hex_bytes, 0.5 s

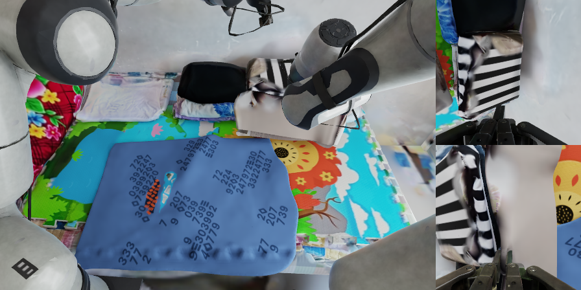R 227 536 694, 1 85 52, -21 51 -83, 10. L 156 362 844, 38 78 50, -4 -52 85, 0. Camera 772, 0 74 68, 100 -1 0

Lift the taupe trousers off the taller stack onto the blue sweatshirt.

82EB958D670F7937D7FF7800800800800800800FF2
